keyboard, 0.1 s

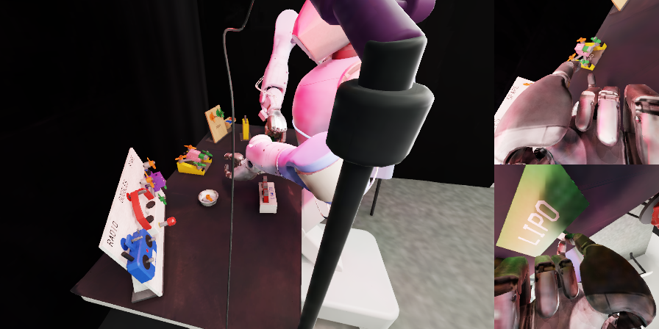R 160 509 958, 0 100 0, 9 0 100, 6, tips -45 -82 194, -43 -94 193, -28 -75 101, -8 -76 93, 11 -84 84. L -83 478 737, -53 10 84, 4 100 -9, 26, tips -47 78 194, -46 111 193, -28 79 96, -7 80 91, 13 87 82. Camera 597, 0 55 83, 100 0 0

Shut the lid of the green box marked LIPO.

R> f2 x1 L> z3
